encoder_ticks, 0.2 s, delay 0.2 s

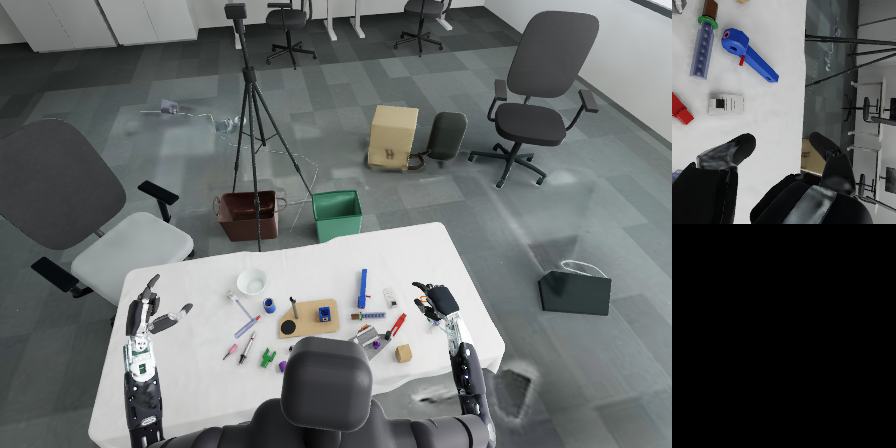R joints -19 -50 -8 -96 37 -18 14, 430 -317 202, 72 42 -55, 55 13 82, 50, tips 17 6 127, 21 83 147, 6 38 86, -11 34 83, -29 33 81. L joints -12 36 30 -101 1 -5 -15, 393 407 359, 83 -54 -11, 51 68 53, 97, tips -35 -23 121, -43 99 140, -11 34 84, 6 36 82, 22 39 80. Camera -67 -34 1186, 63 -3 -78, -5 -100 0
1833,1477,1953,956,2468,1846,2205,50,17,6,127,21,83,147,6,38,86,-11,34,83,-29,33,81,1911,2454,2390,904,2061,1993,1878,97,-35,-23,121,-43,99,140,-11,34,84,6,36,82,22,39,80

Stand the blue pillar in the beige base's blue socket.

1694,1458,2184,961,2754,1788,2237,47,17,6,127,21,83,147,6,38,86,-11,34,83,-29,33,81,1911,2454,2390,904,2061,1993,1878,97,-35,-23,121,-43,99,140,-11,34,84,6,36,82,22,39,80
